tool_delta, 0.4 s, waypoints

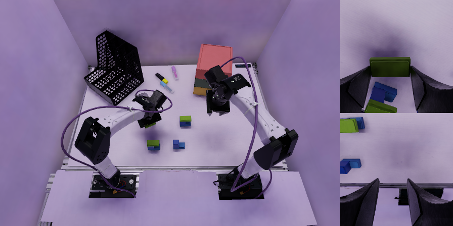R 187 737 445, 0 95 32, 100 0 0, 43. L -131 868 472, -20 89 42, 91 1 42, 61. Camera 952, -2 86 52, 100 2 0

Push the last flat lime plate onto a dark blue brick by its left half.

R500500500500500500500 L398583401476504535487
